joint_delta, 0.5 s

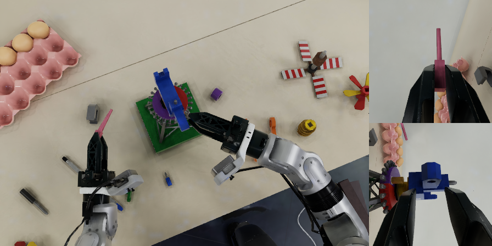R joints -22 -24 5 -12 -53 -30 18, 322 -30 165, 67 74 0, 0 0 100, 29. L joints -36 56 -57 2 15 9 42, 364 151 112, 94 -32 12, 3 -27 -96, 10. Camera 141 53 829, 26 -9 -96, -33 -94 0

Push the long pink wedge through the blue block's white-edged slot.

R501506508496496505498499 L350512437678597246451490
